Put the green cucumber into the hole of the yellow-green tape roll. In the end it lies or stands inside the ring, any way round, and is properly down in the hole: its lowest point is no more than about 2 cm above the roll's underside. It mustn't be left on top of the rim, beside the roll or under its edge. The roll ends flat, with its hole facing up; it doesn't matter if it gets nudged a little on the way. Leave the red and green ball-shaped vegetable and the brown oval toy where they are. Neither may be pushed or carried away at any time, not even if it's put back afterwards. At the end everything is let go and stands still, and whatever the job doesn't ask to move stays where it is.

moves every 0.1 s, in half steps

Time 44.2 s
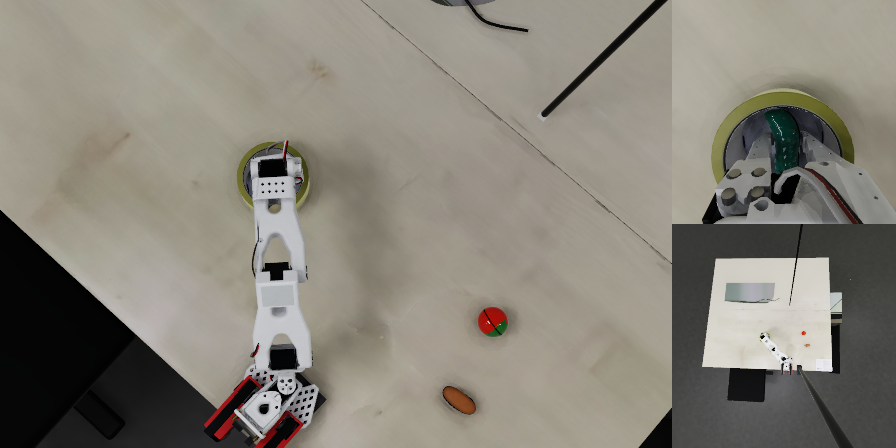C582 R480869322499599514599499513026

R500498500500500500507
hold
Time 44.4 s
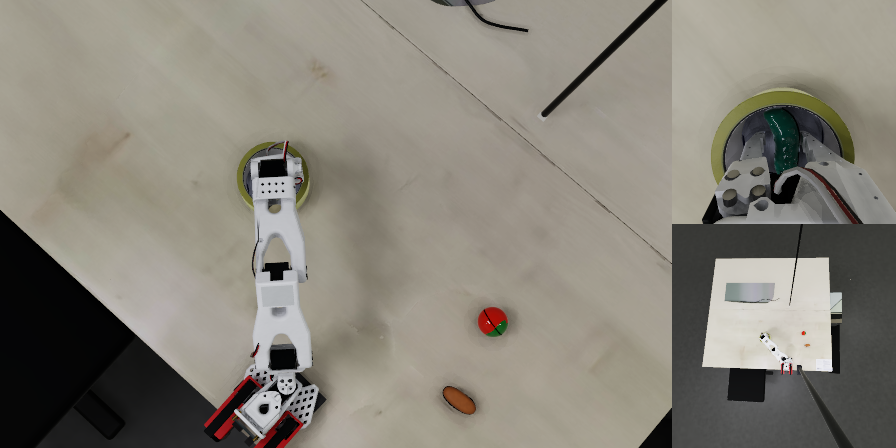C582 R480869322499599514599499513029

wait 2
R502482499
R503464497
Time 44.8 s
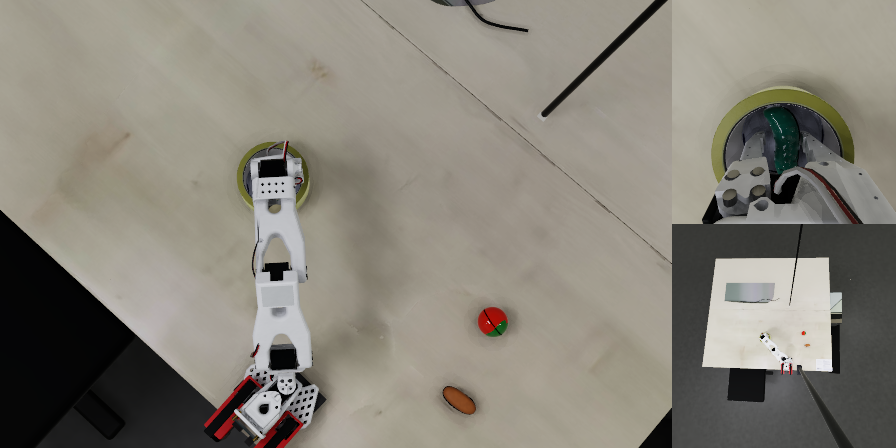C582 R480868321499599513599499513029

R502440496
R499422498506500501500
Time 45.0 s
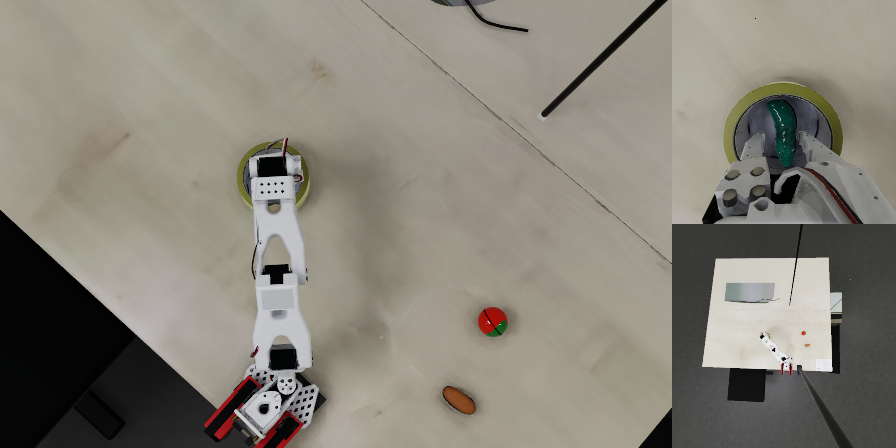C582 R480863320499599512599500513029

R501422473503500500511
R503428448497500500511
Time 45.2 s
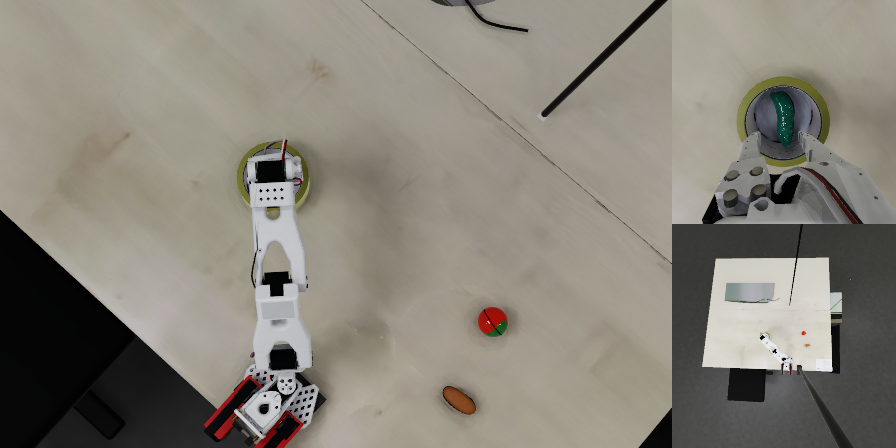C582 R480852317499599515599499513036

R503440432500500500517
R505450428503502500511
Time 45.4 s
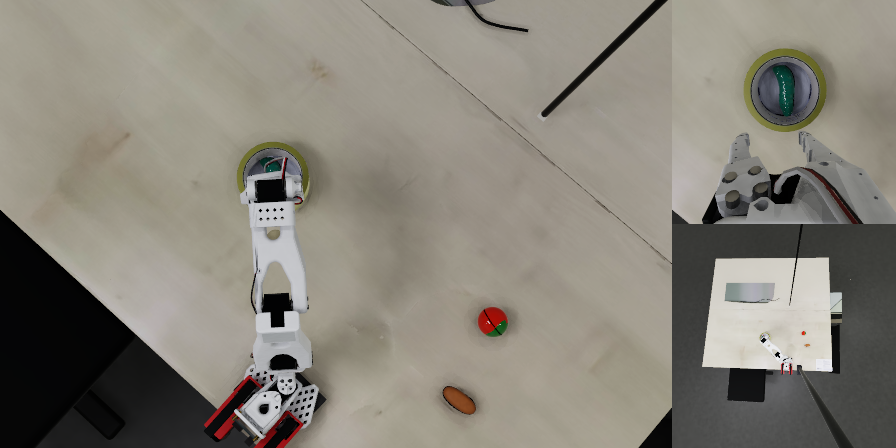C582 R481846309499599514599499513045

R504462439508502501512
R503470453513500500507
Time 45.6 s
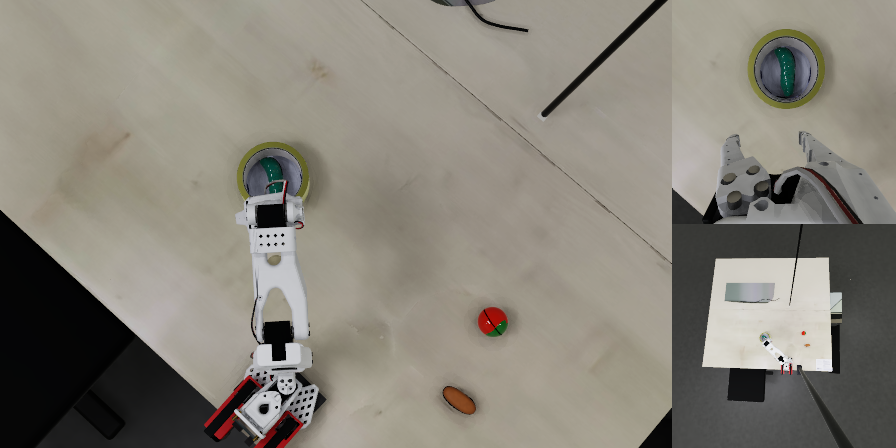C582 R481842303499598517599499513052

R502484477507500499500
R500494497
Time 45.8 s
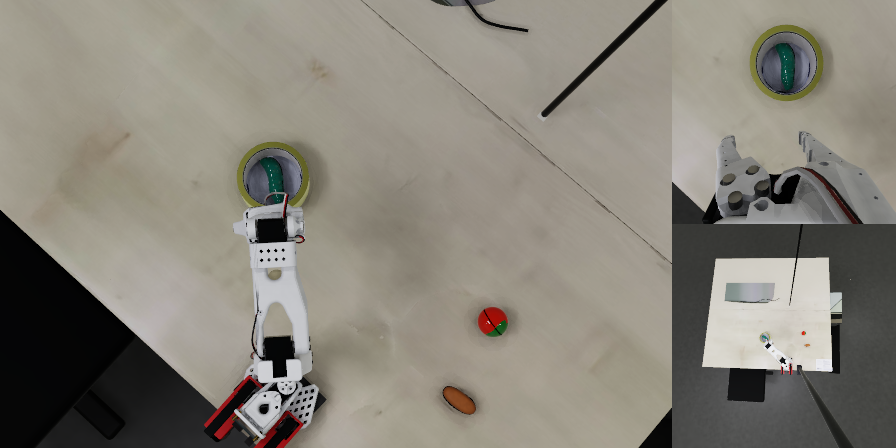C582 R481841301498598520599499513054

hold
hold
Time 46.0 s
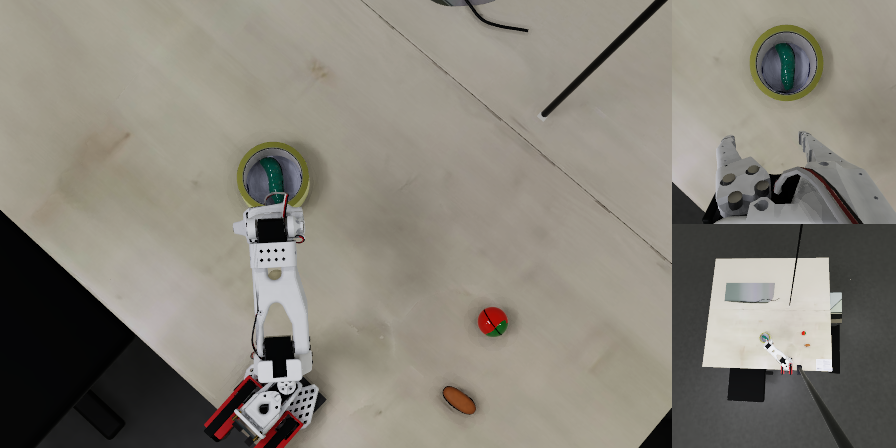C582 R481841301498598520599499513054

hold
hold
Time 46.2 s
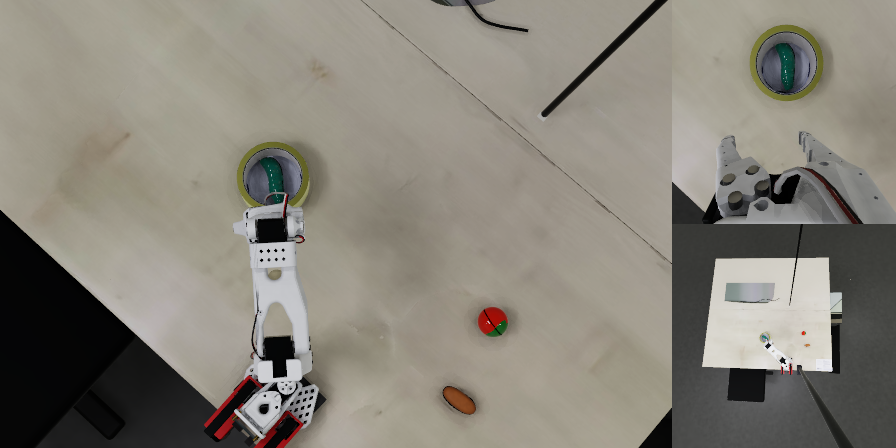C582 R481841301498598520599499513054

hold
hold
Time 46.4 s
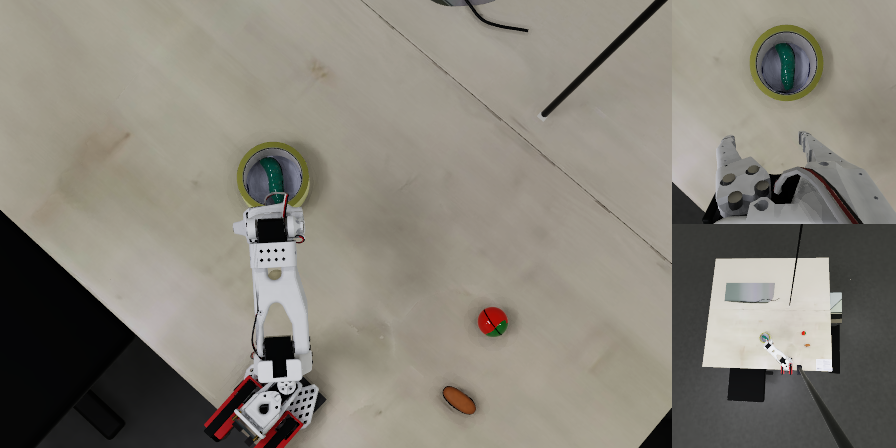C582 R481841301498598520599499513054

hold
hold
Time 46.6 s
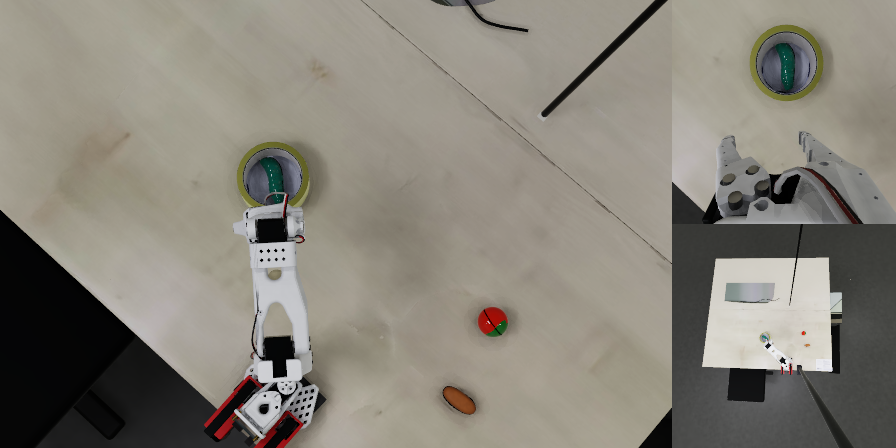C582 R481841301498598520599499513054

hold
hold
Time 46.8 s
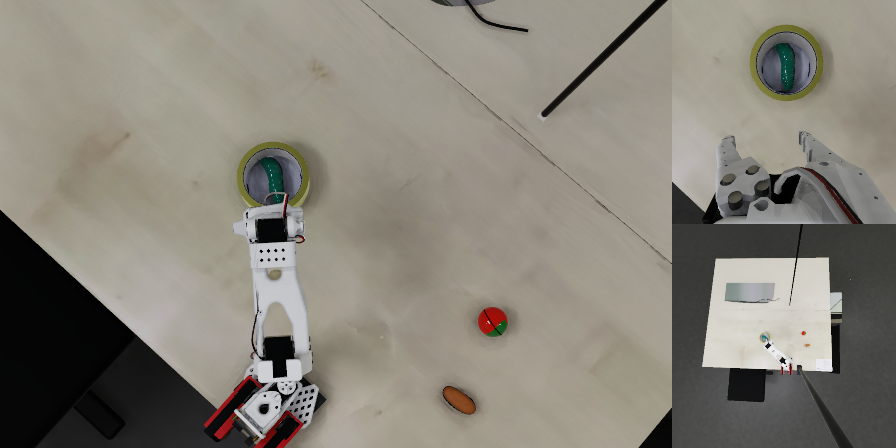C582 R481841301498598520599499513054

hold
hold
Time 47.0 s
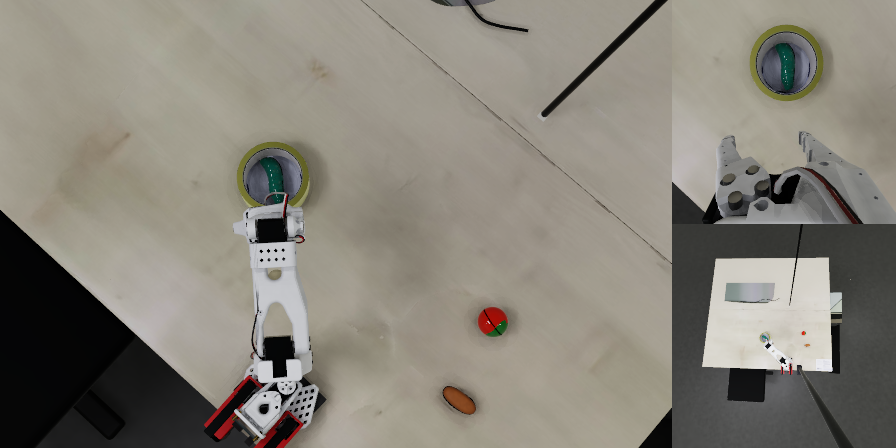C582 R481841301498598520599499513054

done
